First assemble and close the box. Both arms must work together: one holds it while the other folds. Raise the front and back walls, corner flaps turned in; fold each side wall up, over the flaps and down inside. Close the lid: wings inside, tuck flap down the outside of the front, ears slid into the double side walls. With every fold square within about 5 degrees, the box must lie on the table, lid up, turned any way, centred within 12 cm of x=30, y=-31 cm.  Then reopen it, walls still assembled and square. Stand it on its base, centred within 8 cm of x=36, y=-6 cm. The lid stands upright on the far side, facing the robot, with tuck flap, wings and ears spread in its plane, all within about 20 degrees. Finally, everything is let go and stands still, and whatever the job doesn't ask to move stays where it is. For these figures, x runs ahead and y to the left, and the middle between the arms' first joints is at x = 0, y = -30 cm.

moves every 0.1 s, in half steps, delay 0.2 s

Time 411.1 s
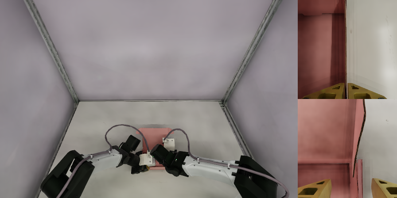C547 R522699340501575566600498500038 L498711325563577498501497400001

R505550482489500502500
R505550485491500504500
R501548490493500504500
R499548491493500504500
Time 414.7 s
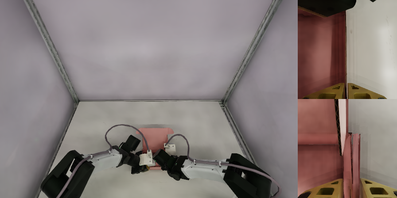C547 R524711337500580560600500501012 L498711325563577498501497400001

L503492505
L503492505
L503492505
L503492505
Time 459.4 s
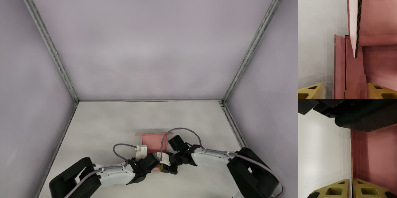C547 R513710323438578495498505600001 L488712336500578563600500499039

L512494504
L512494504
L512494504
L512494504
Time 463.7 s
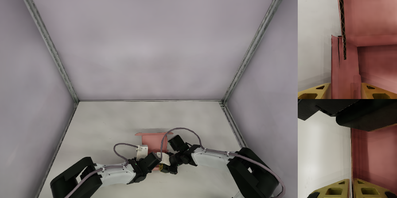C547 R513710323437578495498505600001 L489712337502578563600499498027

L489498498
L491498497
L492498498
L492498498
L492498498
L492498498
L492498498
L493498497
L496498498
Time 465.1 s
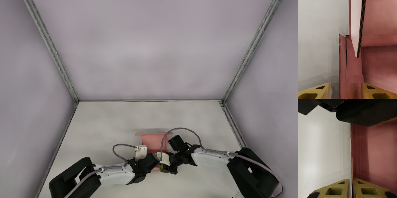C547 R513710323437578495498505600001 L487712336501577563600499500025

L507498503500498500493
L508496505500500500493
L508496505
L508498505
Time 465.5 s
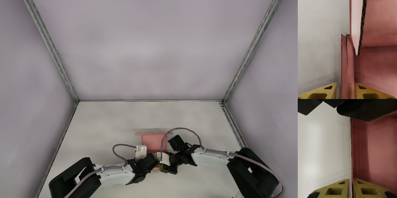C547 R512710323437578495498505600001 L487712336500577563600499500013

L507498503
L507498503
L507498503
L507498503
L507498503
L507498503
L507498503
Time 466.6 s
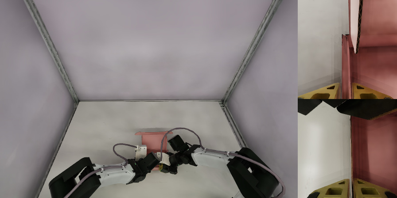C547 R512710323437577494498505600001 L487712336500578563600500500010

L504502502
L504502502
L505502504
L505502504
L505502504
L505502504
L505502504
L503502505
L502500503
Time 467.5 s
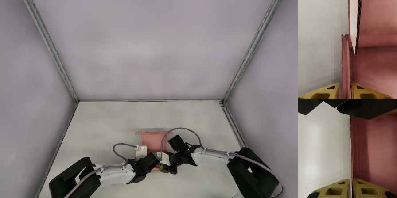C547 R512710323437577495498505600001 L487712336499578563600500500010

L504500502
L504498502
L504498502
L504498502
L504498502
L504498502
L504498502
L504498502
L503494501
L502490499
L502476499
L502462499
L500448500
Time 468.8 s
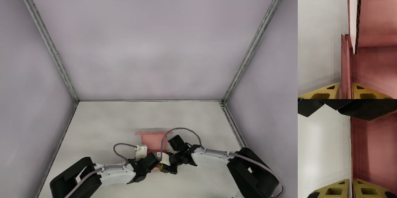C547 R512710323437577495498505600001 L487712336499578563600501501010

L499436498
L496442498
L492456495
L490478492500500500491
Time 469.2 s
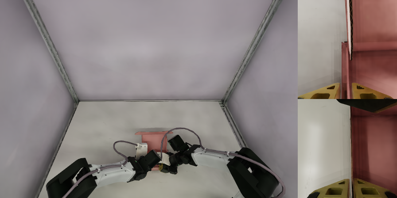C547 R512710323437578495498505600001 L488707337499578563600501501010

L492490491500500500491
L494490494
L497490495
L497492495
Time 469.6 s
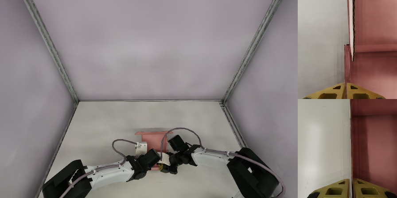C547 R512710323437578495498505600001 L487704337499578562600501501000

L497496495
L497496495
L497496495
L497496495
L497496495
L497496495
L497494495
L501494497
L502496499
hold
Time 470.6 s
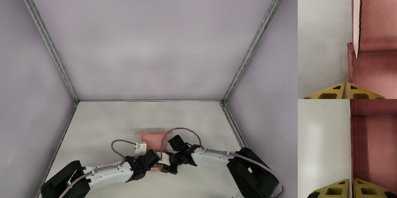C547 R512710323437578495498505600001 L487704336499578563600501501000

hold
L504504500
L504508500
L504510500
L506512501
L506512501
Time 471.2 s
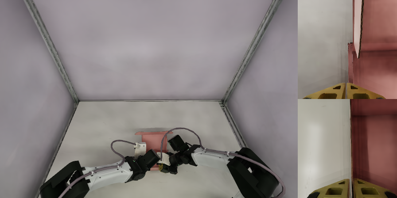C547 R512710323437578495498505600001 L486704336499578563600501501000

L506514501
L504516500
L503518501
L501516502
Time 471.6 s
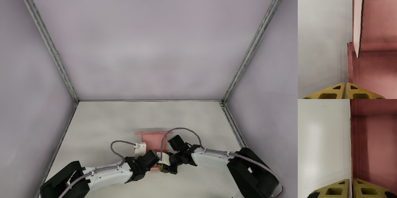C547 R512710323437578495498505600001 L487705336499577563600500501000

L498516501
L496516500
L494514502
L492512503
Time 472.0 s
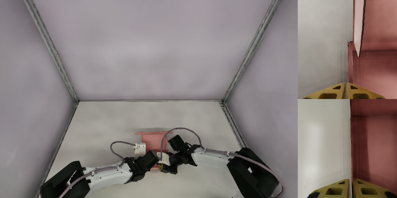C547 R512710323437578495498505600001 L486705336500577564600500501000

L492508503
L492508503
L491506501
L492504503
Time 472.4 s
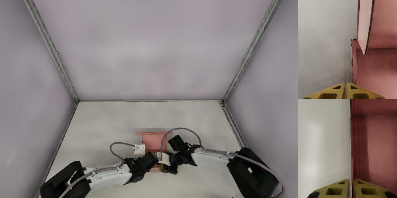C547 R513710323438578495498505600001 L486706335499577564600500501000

L492502503
L495496503
L498492504
L499486503
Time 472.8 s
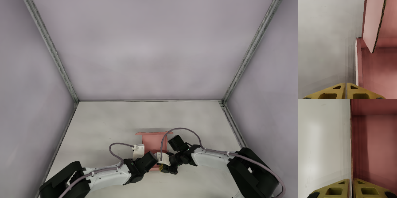C547 R513710323438578495498505600001 L484707335499577563600500502000

L499486503
L498490501
L497494502
L498496504
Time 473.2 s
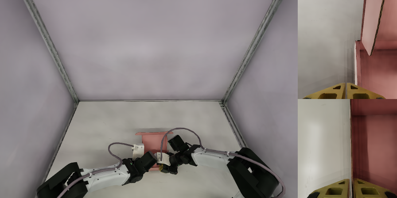C547 R513710323438578495498505600001 L485705335500577564600499502000

L499496503
L499496503
L499496503
L499496503
L499496503
L502494503
L504494502
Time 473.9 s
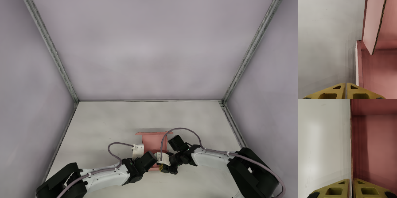C547 R513710323438578495498505600001 L484705335500577564600499502000

L506496501
L504498500
L506498501
L506498501
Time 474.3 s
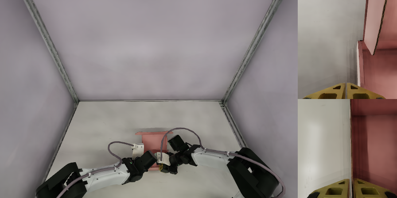C547 R513710323437578495498505600001 L484705335499577564600501501000

L506498501
L506498501
L506498501
L506498501
L504498500
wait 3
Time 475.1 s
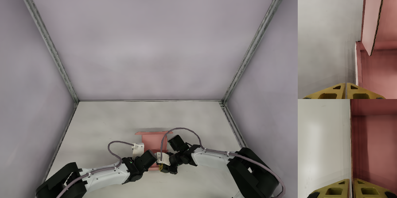C547 R513710323437578495498505600001 L484705335499577563600500501000

L507498500
L513496501
L514496500
L516502499
L514510496
L511514495
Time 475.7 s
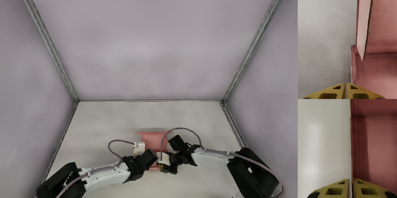C547 R513710323437578495498505600001 L486703336501577564600499500000

L507520493
L502526492
L502526492
L502526492
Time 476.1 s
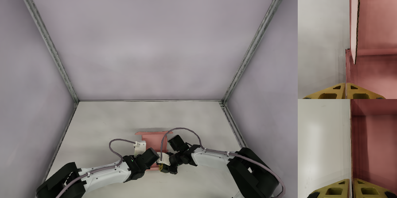C547 R513710323437578495498505600001 L487702337502577564600498500000

L502524492
L500524493
L500522493
L500524493
L500524493
L500524493
L500524493
L500524493
L501518494
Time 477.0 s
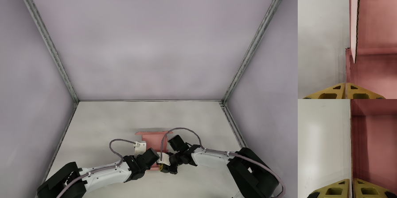C547 R513710323437578495498505600001 L487702337501577564600498500000

L501510497
hold
hold
hold
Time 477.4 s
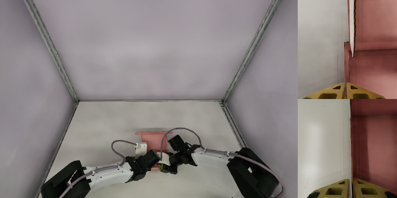C547 R513710323437578495498505600001 L487705336500578563600500500000

hold
hold
hold
hold
L498502501
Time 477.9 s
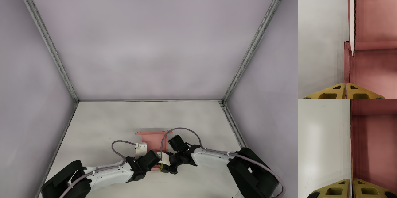C547 R513710323437578495498505600001 L487705336500578563600500500000

hold
L500504500
L500506500
L500508500
L500508500
L499508498
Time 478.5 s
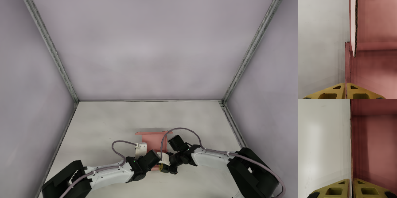C547 R513710323437578495498505600001 L487705336499578563600501501000

L497508499
L496510498
L496512498
L496512498
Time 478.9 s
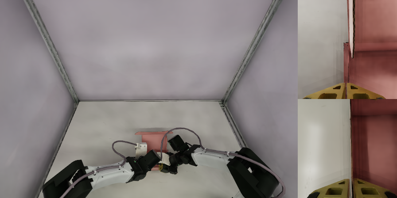C547 R513710323437578495498505600001 L488705336499577563600500501000

L496512498
L496510498
L495512496
L495514496
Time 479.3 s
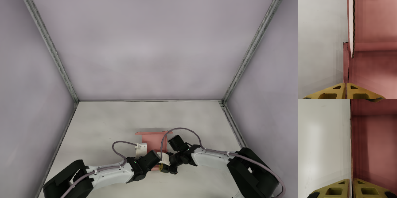C547 R513710323437578495498505600001 L488706336500577564600500501000

L495514496
L494516494
L494518494
L500500500500500500500
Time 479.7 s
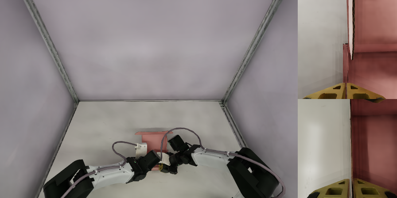C547 R513710323437578495498505600001 L488706337500577564600500501000

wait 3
L498506497
L495510492495502503500
L494516490493502504500
L491520487492502505500
L489520486492502505500
L486520485491502508500
L482520487493500507500
L480520487493500507500
L477518486493500507500
L475518487493500507500
L474518488493500507500
L472518490493502504500
L472518487493502504500
L472516487493502504500
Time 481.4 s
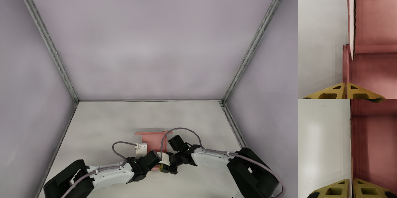C547 R513710323437578495498505600001 L488706337499576565600500501000

L478516488493502504500
L479514490492504503500
L485510491493504500500
L490506495494504499500
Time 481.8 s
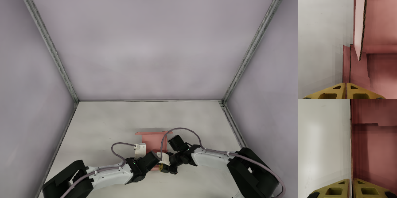C547 R513710323437578495498505600001 L487706337499575566600500502000

L496500498496504498500
L497496499498504497500
L497496499
hold
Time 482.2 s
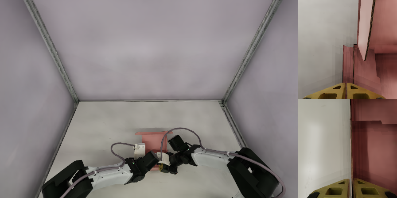C547 R513710323437578495498505600001 L486706337498575566600500503000

hold
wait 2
L502496499
L504496500
L504496502
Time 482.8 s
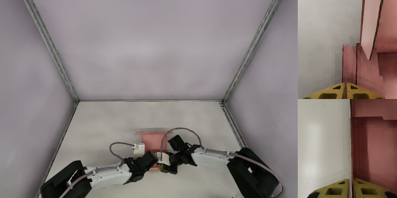C547 R513710323437578495498505600001 L485707337498576565600500502000

L502496503
L502496503
L502496503
L502496503
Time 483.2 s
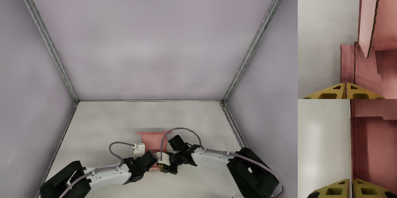C547 R513710323437578495498505600001 L485707336500576564600500500000

L501496502
L501496502
L501496502
L499496503
hold
L501496502
L501496502
hold
L501496502
hold
L501496502
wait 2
L501490502
L501482502
L503482501498500501522
L504486500495502503522
L509496499493504504533
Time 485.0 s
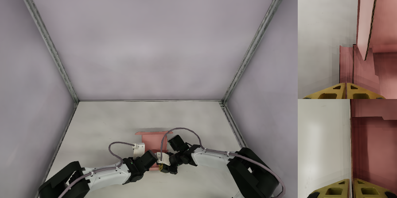C547 R513710323437578495498505600001 L486705337501576565600498501003

L511504498493506504518
L511518498493508504514
L511528498494510506505
L511532498494508506500
